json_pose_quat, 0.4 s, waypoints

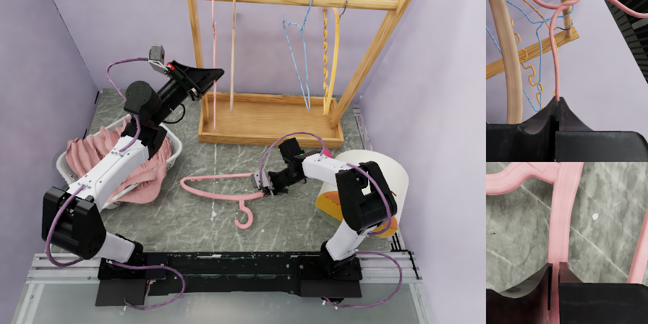R 246 -108 37, -12 68 -72, 94 31 13, 8. L 375 52 463, 65 -68 34, -49 -4 87, 2. Camera -186 10 966, 52 -4 -86, 0 -100 4
{"right": {"position": [0.246, -0.108, 0.037], "rotation": [0.260, -0.526, -0.765, -0.265], "gripper": 0.008}, "left": {"position": [0.375, 0.052, 0.463], "rotation": [0.685, 0.565, 0.109, 0.446], "gripper": 0.002}}

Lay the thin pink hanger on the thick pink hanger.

{"right": {"position": [0.232, -0.102, 0.021], "rotation": [0.282, -0.499, -0.774, -0.268], "gripper": 0.000}, "left": {"position": [0.374, 0.052, 0.464], "rotation": [0.686, 0.564, 0.108, 0.447], "gripper": 0.000}}
